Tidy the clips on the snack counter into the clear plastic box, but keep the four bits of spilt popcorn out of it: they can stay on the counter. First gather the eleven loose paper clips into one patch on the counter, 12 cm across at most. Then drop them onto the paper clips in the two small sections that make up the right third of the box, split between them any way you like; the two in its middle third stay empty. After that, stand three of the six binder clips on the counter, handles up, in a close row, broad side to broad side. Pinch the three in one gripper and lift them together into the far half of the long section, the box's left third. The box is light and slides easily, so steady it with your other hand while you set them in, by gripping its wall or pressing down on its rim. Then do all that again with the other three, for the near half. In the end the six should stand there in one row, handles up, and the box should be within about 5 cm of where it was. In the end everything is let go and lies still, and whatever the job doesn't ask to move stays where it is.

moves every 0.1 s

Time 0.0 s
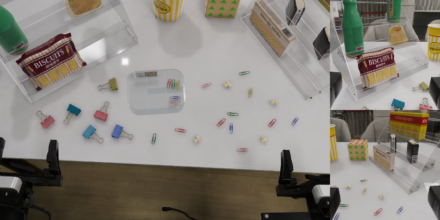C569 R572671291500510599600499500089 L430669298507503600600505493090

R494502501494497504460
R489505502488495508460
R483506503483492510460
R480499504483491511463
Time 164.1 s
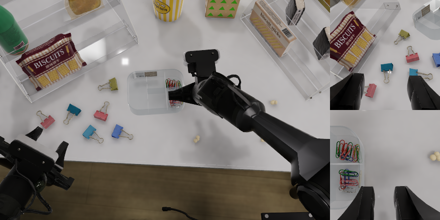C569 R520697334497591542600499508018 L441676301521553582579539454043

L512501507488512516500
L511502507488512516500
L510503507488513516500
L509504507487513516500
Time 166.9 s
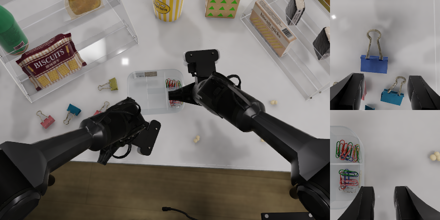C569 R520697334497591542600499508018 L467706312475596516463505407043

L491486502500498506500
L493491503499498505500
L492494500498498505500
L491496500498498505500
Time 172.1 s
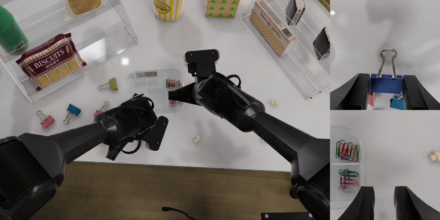C569 R520697334497591542600499508018 L471708315472595516464505407031

L498499500
hold
hold
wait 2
L505498500503502498500
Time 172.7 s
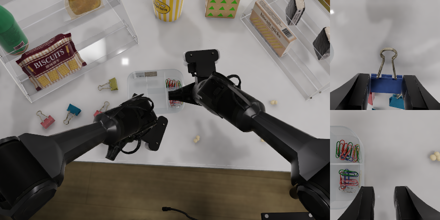C569 R520697334497591542600499508018 L470708315471594515464504407031

L509496499506505496500
L510497499511506491500
L511499499515508487500
L512500499517508483500
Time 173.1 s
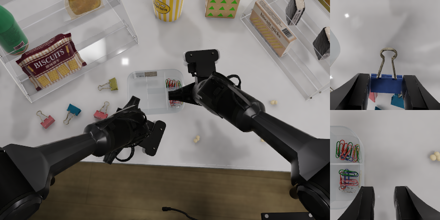C569 R520697334497591542600499508018 L471707314480594527461518410031

L513501500517508481500
L515500501515507479500
L517500501513507477500
L518499501510506475500
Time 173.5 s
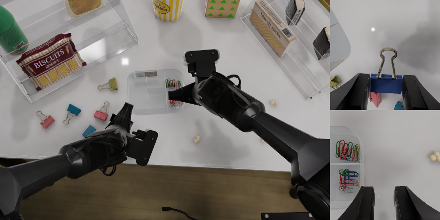C569 R520697334497591542600499508018 L472706313500591542461539416031

L518499501508505473500
L518498501506504472500
L520497500504503471500
L522496500501502471500
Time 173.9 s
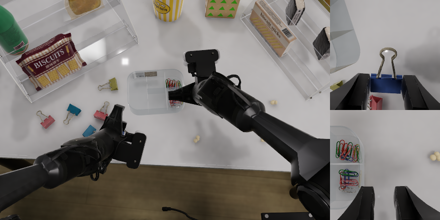C569 R520697334497591542600499508018 L473706313523586547472551419031

L523496500499502470500
L524495500496502470500
L525493499494502469500
L526493497490502470500
